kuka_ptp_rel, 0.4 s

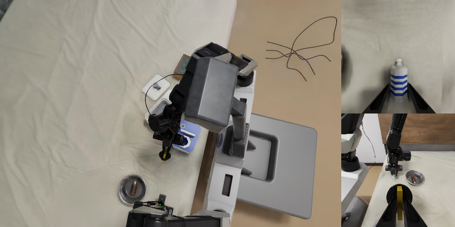R joints 59 120 -89 11 10 -34, 248 130 235, 0 71 -71, 100 0 0, 8. L joints 10 116 -25 -19 -3 98, 214 367 17, -2 0 -100, -100 -2 2, 26. Camera 207 206 1051, 7 -28 -96, -97 -26 0

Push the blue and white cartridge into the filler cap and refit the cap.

R: GRIP(0.0)
L: PTP_REL {A1 -0.84, A2 -13.66, A3 -7.14, A4 22.71, A5 -12.17, A6 0.00}
L: GRIP(14.3)
